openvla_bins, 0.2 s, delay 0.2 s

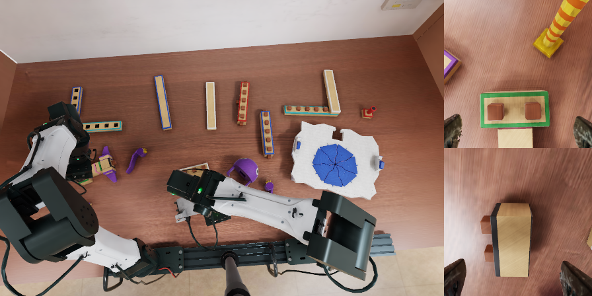R -24 165 709, 1 32 95, -29 -91 31, 69. L -448 61 734, -47 45 76, -34 -88 32, 78. Camera 786, 0 -32 -95

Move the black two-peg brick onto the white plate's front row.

128 130 133 128 128 128 181 128 128 128 128 128 128 207
